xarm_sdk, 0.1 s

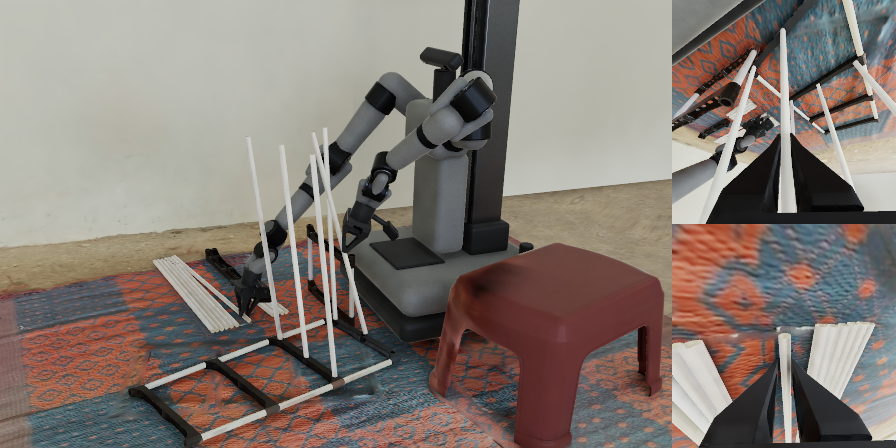R 537 -126 15, 26 6 -97, 94 21 26, 16. L 309 107 277, 36 -15 -92, 37 93 0, 11. Camera 915 1701 966, -32 -88 -34, -94 34 0
right.set_servo_cartesian([537.3, -126.2, 15.1, 164.8, -0.1, 102.4])
right.set_gripper_position(154)
left.set_servo_cartesian([308.9, 106.9, 276.6, -179.9, 22.9, 158.4])
left.set_gripper_position(103)

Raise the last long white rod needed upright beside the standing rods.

right.set_servo_cartesian([537.2, -128.5, 14.2, 165.0, 0.2, 102.1])
right.set_gripper_position(165)
left.set_servo_cartesian([310.2, 106.5, 272.4, -180.3, 23.4, 158.2])
left.set_gripper_position(0)
